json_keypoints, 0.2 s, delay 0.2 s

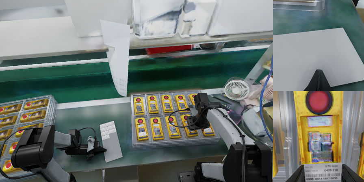R 238 -336 101, 16 -2 -99, 2 -100 2, 44. L 191 176 14, 2 -90 -44, -100 -4 3, 0. Camera -104 -10 847, 65 -4 -76, -9 -100 -3
{"right": {"points": [218.2, -333.4, 219.1, 237.3, -303.8, 100.0, 238.5, -367.4, 101.4]}, "left": {"points": [188.3, 283.0, 67.7, 181.1, 175.2, 14.7, 201.1, 176.0, 14.1]}}

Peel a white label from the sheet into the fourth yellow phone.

{"right": {"points": [222.5, -333.3, 209.3, 237.3, -302.5, 90.6, 239.1, -361.8, 90.2]}, "left": {"points": [189.2, 284.7, 61.8, 181.3, 182.5, -1.4, 201.2, 183.1, -1.7]}}
